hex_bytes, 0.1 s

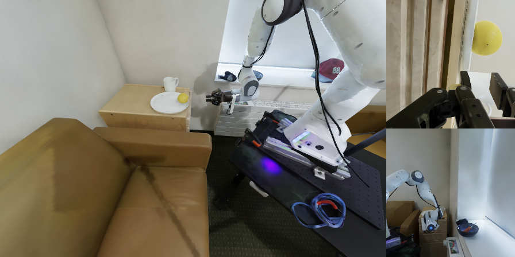R 129 445 738, -99 15 -2, -15 -99 -4, 28. Camera 674, 4 72 70, 100 -6 0

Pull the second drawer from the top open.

7E276686D7AA7D382EB12
